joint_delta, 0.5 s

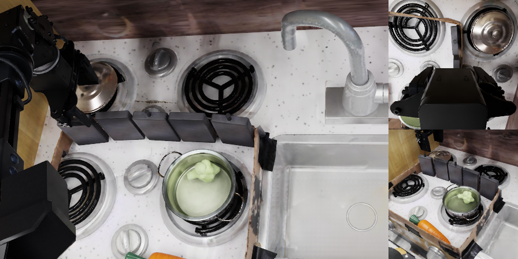R joints 23 16 2 1 70 -69, 330 140 132, 0 0 -100, 100 2 0, 52. Camera 9 -191 705, 41 28 -87, 9 -96 -26

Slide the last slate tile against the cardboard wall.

R503498499500503503501
